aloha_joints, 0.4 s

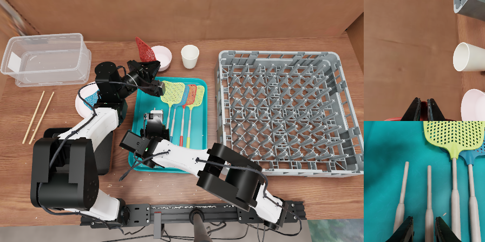R joints 63 128 85 -27 44 59, 320 125 43, 74 -6 -67, -5 -100 2, 17. L joints -4 103 55 35 40 88, 479 112 217, 70 -69 -16, -26 -3 -97, 8. Camera 70 35 793, 33 0 -94, -2 -100 -1
[-0.064, 1.790, 0.958, 0.603, 0.703, 1.534, 0.09, 1.107, 2.232, 1.477, -0.473, 0.761, 1.025, 0.19]

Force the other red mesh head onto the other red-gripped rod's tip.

[-0.064, 1.790, 0.958, 0.603, 0.703, 1.534, 0.00, 1.105, 2.234, 1.428, -0.419, 0.757, 1.031, 0.19]
